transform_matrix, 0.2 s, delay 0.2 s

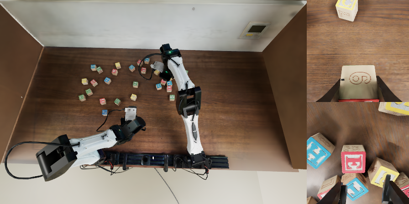R 493 -99 76, 9 5 -99, 92 -40 7, 42. L 232 86 62, 70 -1 -71, 0 -100 2, 30. Camera -9 -43 933, 36 2 -93, 4 -100 0
right matrix: 0.389 0.916 0.094 0.493 0.917 -0.395 0.051 -0.099 0.084 0.067 -0.994 0.076; gripper: 0.042
left matrix: 0.710 0.005 0.704 0.232 0.019 -1.000 -0.013 0.086 0.704 0.022 -0.710 0.062; gripper: 0.030

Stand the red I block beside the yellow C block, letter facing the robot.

right matrix: 0.383 0.921 0.075 0.490 0.919 -0.388 0.069 -0.095 0.092 0.042 -0.995 0.074; gripper: 0.043
left matrix: 0.704 0.020 0.710 0.232 0.000 -1.000 0.029 0.092 0.710 -0.021 -0.704 0.055; gripper: 0.019
